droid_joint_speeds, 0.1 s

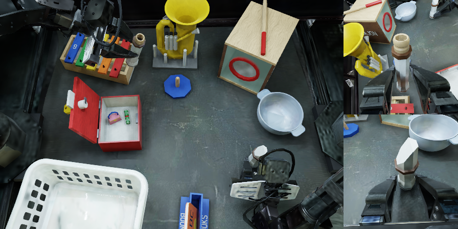R joints 41 32 23 -40 89 159, -59 -192 31, 90 -4 -44, -6 -100 -3, 32. L joints 44 -12 39 -69 40 109, 169 101 202, -7 -84 -54, -95 21 -21, 24. Camera -296 21 770, 45 -1 -89, -2 -100 -1

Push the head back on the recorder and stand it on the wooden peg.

[-0.09, -0.28, 0.07, -0.01, -0.03, -0.13, 1.00, -0.08, 0.06, 0.00, -0.11, -0.09, -0.05, 1.00]
